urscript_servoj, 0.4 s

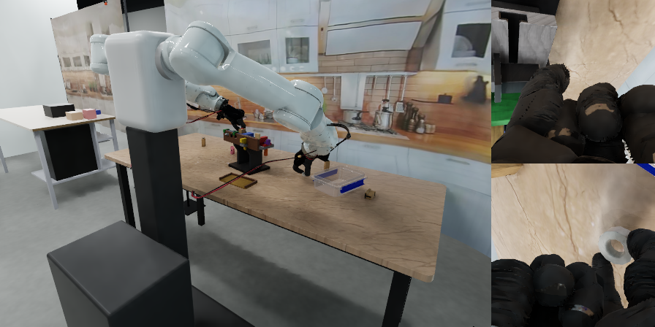R joints -45 -38 17 -63 -102 -21 -32, 518 -299 37, 21 -15 -97, -51 -86 3, 27, tips -8 -130 193, -11 -169 192, 6 -121 124, 17 -127 123, 27 -118 106. L joints 10 -55 18 -61 39 -36 20, 534 73 165, -14 -30 -94, 52 -83 19, 0, tips 14 133 187, -3 142 192, 3 115 136, 20 117 137, 34 114 113. Camera -528 -766 485, 75 57 -34, 60 -80 0
servoj([-0.7935, -0.6571, 0.3024, -1.0921, -1.7871, -0.3668, -0.5634]) # right
rq_move(181) # right
set_thumb([-0.008, -0.130, 0.193]) # right
set_index([-0.011, -0.169, 0.192]) # right
set_middle([0.006, -0.121, 0.124]) # right
set_ring([0.017, -0.127, 0.123]) # right
set_little([0.027, -0.118, 0.106]) # right
servoj([0.1816, -0.9595, 0.3214, -1.0681, 0.6892, -0.6296, 0.3406]) # left
rq_move(255) # left
set_thumb([0.014, 0.133, 0.187]) # left
set_index([-0.003, 0.142, 0.192]) # left
set_middle([0.003, 0.115, 0.136]) # left
set_ring([0.020, 0.117, 0.137]) # left
set_little([0.034, 0.114, 0.113]) # left

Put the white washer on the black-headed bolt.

servoj([-0.7917, -0.6536, 0.3097, -1.0991, -1.7815, -0.3582, -0.5609]) # right
rq_move(255) # right
set_index([-0.011, -0.170, 0.192]) # right
set_middle([0.006, -0.121, 0.123]) # right
set_thumb([0.014, 0.132, 0.187]) # left
set_little([0.033, 0.114, 0.113]) # left
